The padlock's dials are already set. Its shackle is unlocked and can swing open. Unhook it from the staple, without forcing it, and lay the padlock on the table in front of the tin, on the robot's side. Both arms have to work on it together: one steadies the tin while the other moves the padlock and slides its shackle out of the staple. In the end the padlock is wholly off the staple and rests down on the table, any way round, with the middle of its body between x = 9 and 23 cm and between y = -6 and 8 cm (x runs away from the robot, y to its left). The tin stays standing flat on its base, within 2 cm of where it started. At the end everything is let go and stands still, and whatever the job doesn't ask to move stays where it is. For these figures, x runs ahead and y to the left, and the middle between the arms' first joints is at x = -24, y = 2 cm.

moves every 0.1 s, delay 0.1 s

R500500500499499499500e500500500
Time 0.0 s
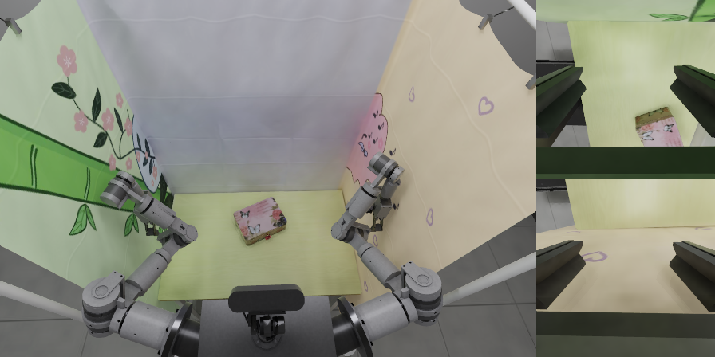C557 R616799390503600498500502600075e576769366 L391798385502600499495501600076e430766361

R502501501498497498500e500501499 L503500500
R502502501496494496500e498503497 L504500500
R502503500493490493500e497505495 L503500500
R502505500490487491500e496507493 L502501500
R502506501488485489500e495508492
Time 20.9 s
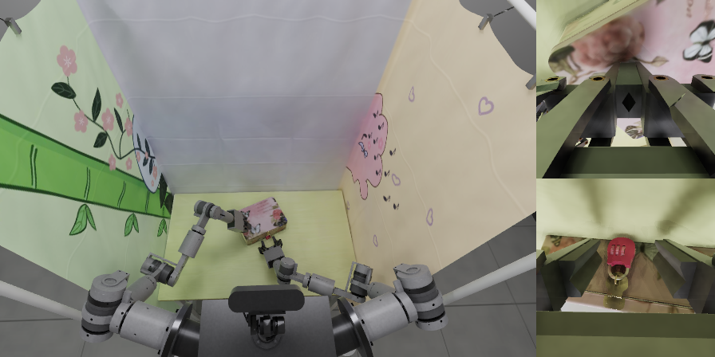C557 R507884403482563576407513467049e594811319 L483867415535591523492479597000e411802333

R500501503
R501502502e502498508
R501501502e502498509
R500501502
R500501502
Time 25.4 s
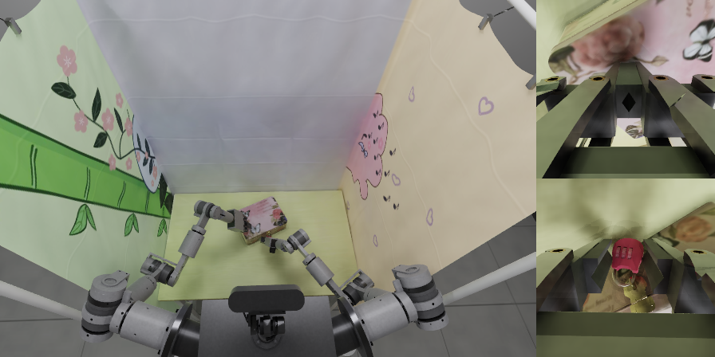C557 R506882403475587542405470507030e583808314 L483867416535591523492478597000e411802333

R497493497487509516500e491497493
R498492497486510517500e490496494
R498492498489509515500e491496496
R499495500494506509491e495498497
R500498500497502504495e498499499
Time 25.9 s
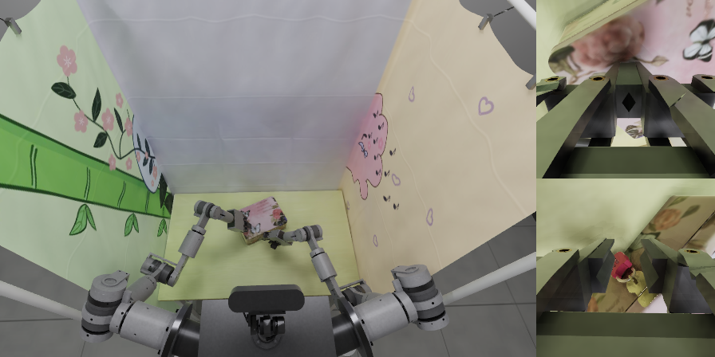C557 R505879402459587528418451529022e579807311 L483867416535591523492478597000e411802333

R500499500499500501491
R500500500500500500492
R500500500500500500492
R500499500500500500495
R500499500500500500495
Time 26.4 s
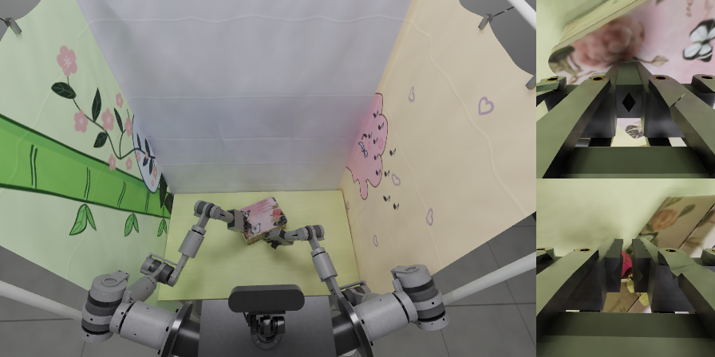C557 R505879402458586527418451530007e578806311 L483867416535591523492478597000e411802333

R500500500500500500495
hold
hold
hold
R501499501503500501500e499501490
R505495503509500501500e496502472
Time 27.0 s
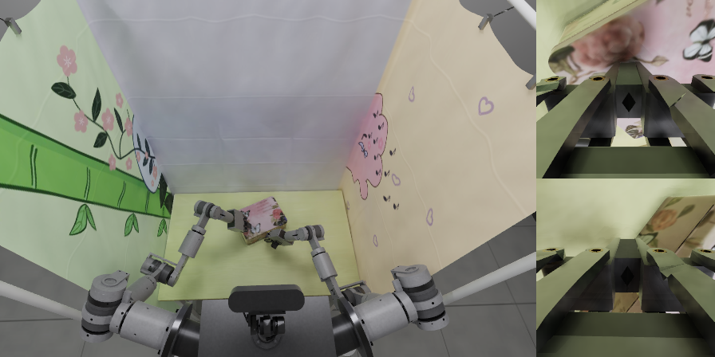C557 R505878402457586529418450528000e578806309 L483867416535591523492478597000e411802333

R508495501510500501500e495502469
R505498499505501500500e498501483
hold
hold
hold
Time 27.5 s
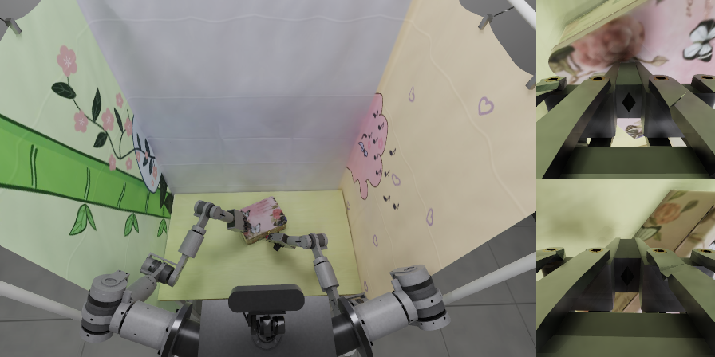C557 R508878402457583536419447524000e577807301 L483867416535591523492478597000e411802333

hold
R501500499502500496500
R501500498505500492500
R501500498506500490500e505503498
R501500499503501494500e513506506
R502501500504499494506
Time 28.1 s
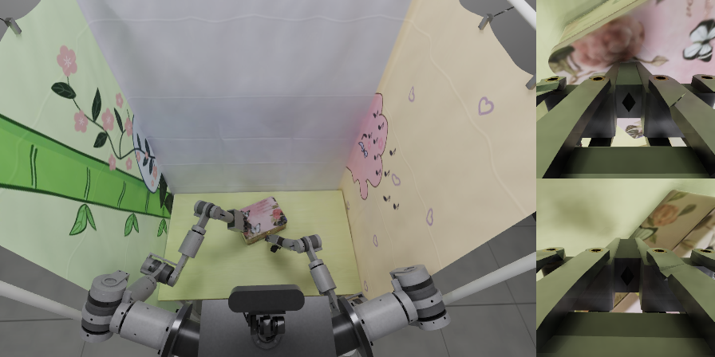C557 R507877400466584542414454522000e577807299 L483867416535591523492478597000e411802333

R502501499506499492506
R502500498506500492506
R501500498504500494506e512505508
R500500499504498496510e523508512
R502501500506496496510
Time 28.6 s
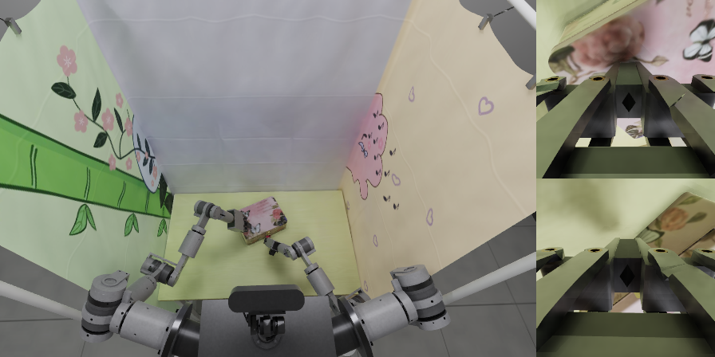C557 R508877401475583550409463516002e581809300 L483867416535591523492478597000e411802333

R503502499507496496507
R502502498507496496500e519506503
R501501499507496496509e521506508
R503502500507495495509
R501501500507496496507
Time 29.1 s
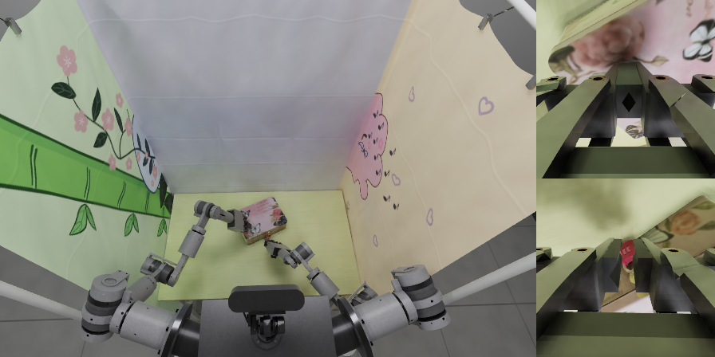C557 R508878400476577559405468504015e589812301 L483867416535591523492478597000e411802333

R501502499506497497500
R501502499506496497510e515503506
R501502499506496496510e517504509
R502503500507496495507
R501502501507496496500
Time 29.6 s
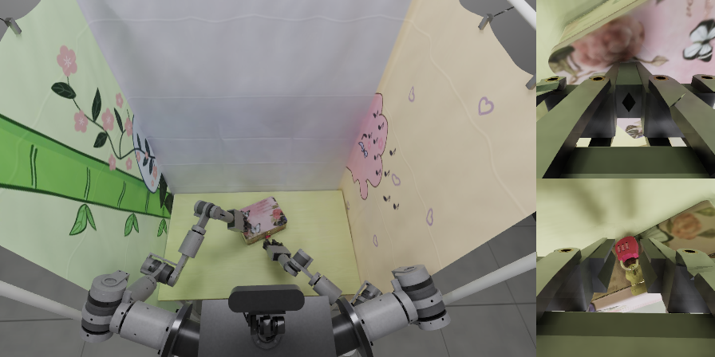C557 R509878400476571566404473494024e595813302 L483867416535591523492478597000e411802333

R501502500506496497510
R501502500506496497510e510502505
R501502500506496496507e510501507
R501503500507496495500
R501501501504498498500
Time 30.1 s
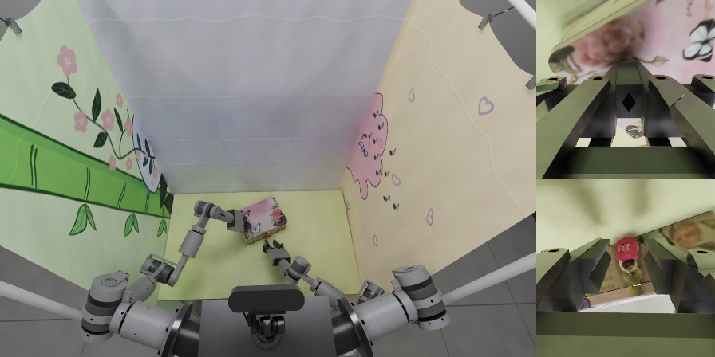C557 R509879400476564573403481484032e598814302 L483867416535591523492478597000e411802333

R500501500503498498510
R500502501505497497510
R500502501506496496507e507501506
R500502500506496496500e507501507
R501501501505497497500
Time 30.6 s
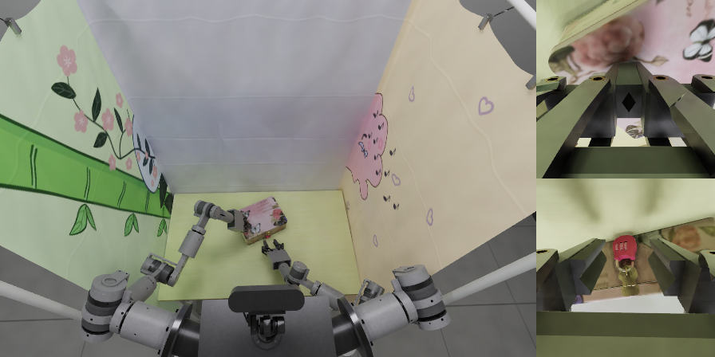C557 R509881400474559577403488477041e600814303 L483867416535591523492478597000e411802333

R501501502505498497505
R500502501505497496505
R499502501505496496500
R499502501506496497500
R500501500505497497500
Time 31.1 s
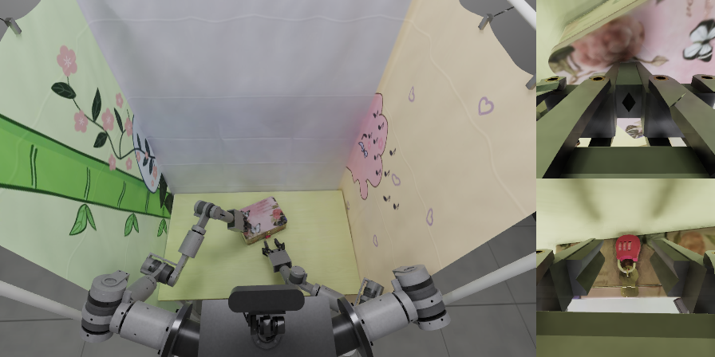C557 R509881401473552581404496471044e601814304 L483867416535591523492478597000e411802333

R500501501504498497500e502500507
R500501502505497497500e502500509
R499501502506496495500
R500502501506497496500
R499501501505498497500
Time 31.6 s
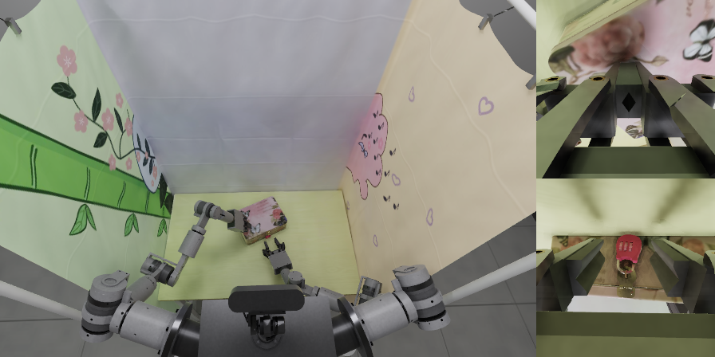C557 R510883402472546584406505466044e602814305 L483867416535591523492478597000e411802333

R499501501504497497500
R499501501504497497500
R500501502504498497500
R499501502504498497500
R499501501504497497500
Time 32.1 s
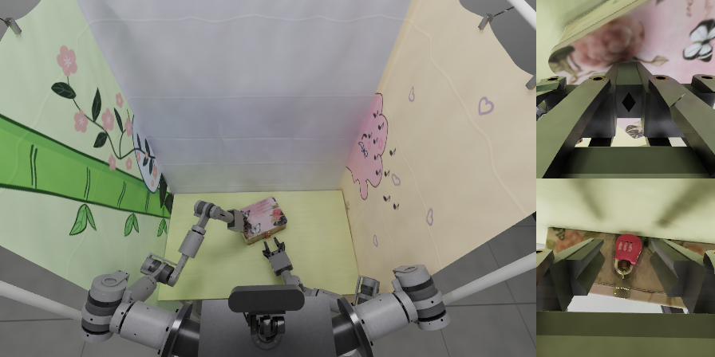C557 R509883402470541586408513462044e601814306 L483867416535591523492478597000e411802333

R500501501503498498500
R500500501
hold
hold
hold
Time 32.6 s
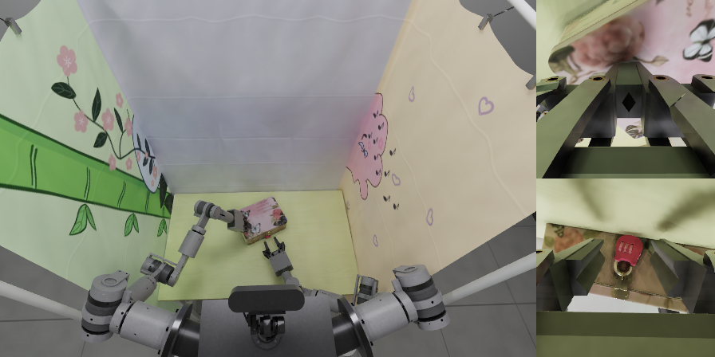C557 R510884403469539587409516461044e601814307 L483867416535591523492478597000e411802333

hold
R499501502498500501500 L500500499500500500505
R498501504496500502500 L499501499
R498501505496500502500
R500501503
R499500502498499501500
R498501503497499501500
